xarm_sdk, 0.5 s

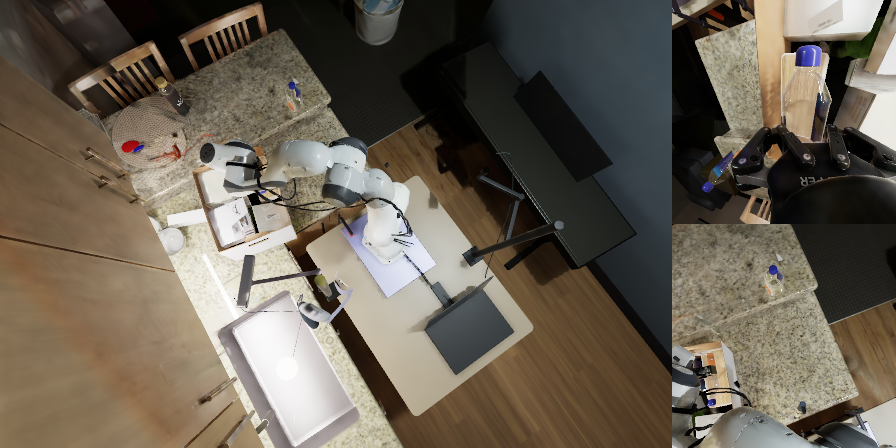R 492 327 247, 3 -31 -95, 17 94 -30, 55. Camera -165 346 1631, 19 -13 -97, -55 -83 0
arm.set_servo_cartesian([491.6, 327.2, 246.9, -162.5, 4.6, 171.3])
arm.set_gripper_position(532)

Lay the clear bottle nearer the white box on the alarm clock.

arm.set_servo_cartesian([488.3, 323.9, 227.7, -162.7, 5.0, 171.6])
arm.set_gripper_position(147)
